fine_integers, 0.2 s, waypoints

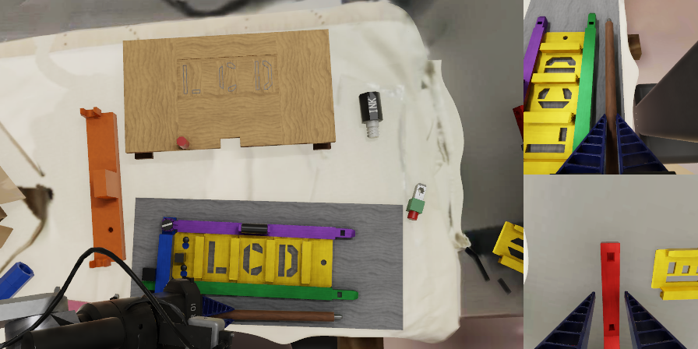R 426 -458 23, 14 0 -99, 27 -96 4, 40. L 159 32 19, -1 -74 -68, -100 1 0, 14. Camera 304 1 749, 10 -3 -100, 0 -100 3
42649,-45822,2325,30868,4209,2226,3984,15893,3191,1929,17186,-17446,7539,1381

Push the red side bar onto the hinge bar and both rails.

42557,-45969,2115,30883,4194,2097,0,15890,3182,1944,17165,-17450,7543,0
